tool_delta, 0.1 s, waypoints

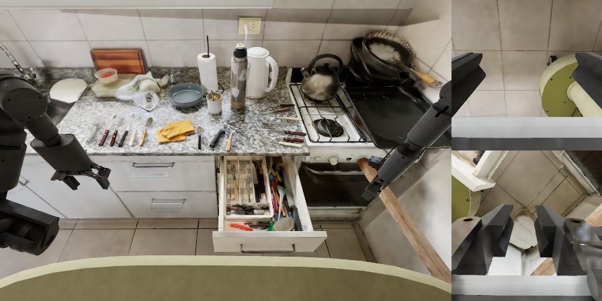R 431 561 333, 1 100 -1, 76 0 65, 22. L -409 564 352, 1 100 -2, 100 -1 2, 78. Base. Camera 688, 0 75 66, 100 0 0

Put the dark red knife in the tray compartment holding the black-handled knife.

R500499501500500500499 L500500500500500500500 B504494512
